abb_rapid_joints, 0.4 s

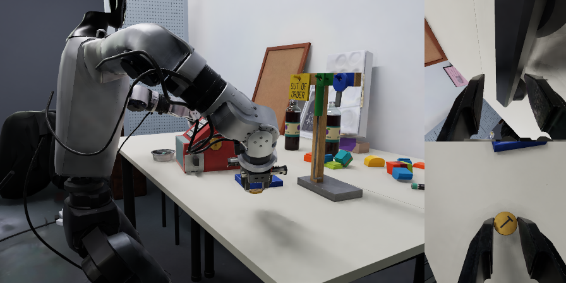R joints -27 -91 60 16 52 -21 47, 244 -275 48, 33 55 -77, 90 -43 7, 25. L joints -56 43 -45 46 34 32 -34, 421 347 35, 59 43 -69, -72 -11 -68, 42. Camera -95 -803 259, 42 89 -19, 91 -42 -1
T_ROB_R: MoveAbsJ [-27.2,-91.3,59.9,15.8,51.8,-20.8,46.9], vmax, fine, tool0;
T_ROB_R: g_MoveTo 25.3;
T_ROB_L: MoveAbsJ [-56.1,43.3,-44.8,45.8,33.7,31.5,-34.1], vmax, fine, tool0;
T_ROB_L: g_MoveTo 42.4;

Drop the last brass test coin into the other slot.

T_ROB_R: MoveAbsJ [-56.8,-90.5,53.8,-22.6,24.7,21.8,48.4], vmax, fine, tool0;
T_ROB_R: g_MoveTo 20.2;
T_ROB_L: MoveAbsJ [-56.2,42.9,-44.7,46.7,33.3,30.8,-33.9], vmax, fine, tool0;
T_ROB_L: g_MoveTo 43.2;
